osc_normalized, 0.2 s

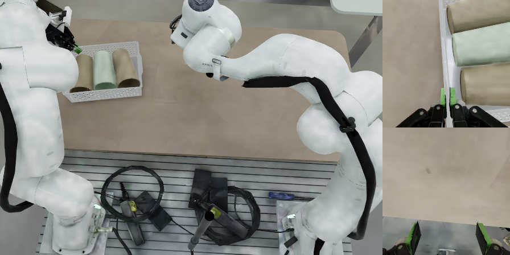R 555 41 167, 34 6 -94, -17 99 0, 83. L 577 482 66, 3 -57 -82, -99 -15 7, 8. Camera -230 24 1123, 43 0 -90, 5 -100 2

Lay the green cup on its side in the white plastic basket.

[0.000, 0.000, 0.000, 0.000, 0.000, 0.000, -1.00, -0.024, 0.069, -0.013, 0.000, 0.000, 0.000, 1.00]
